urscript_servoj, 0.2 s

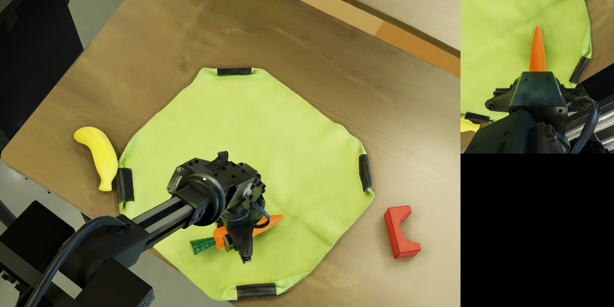R joints -3 5 44 0 43 31, 229 -19 39, -3 0 -100, -56 -83 2, 23. Camera 20 -152 846, 34 22 -92, 54 -84 0
servoj([-0.0594, 0.0825, 0.7626, 0.0076, 0.7436, 0.5362])
rq_move(150)

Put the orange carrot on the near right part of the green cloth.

servoj([-0.0691, 0.1036, 0.7649, 0.0046, 0.7099, 0.5264])
rq_move(182)
